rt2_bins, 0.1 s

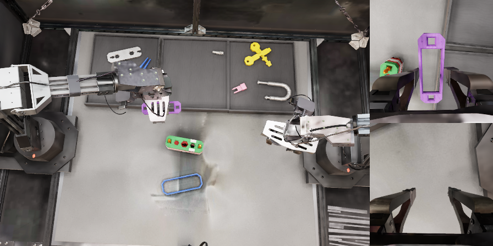R 12 -269 102, -1 0 -100, -32 -95 0, 49. L 109 93 121, -1 2 -100, 100 10 0, 37. Camera -164 10 1061, 23 1 -97, 5 -100 0

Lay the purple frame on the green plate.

0 128 128 128 128 128 128 12 118 121 128 128 128 123 255
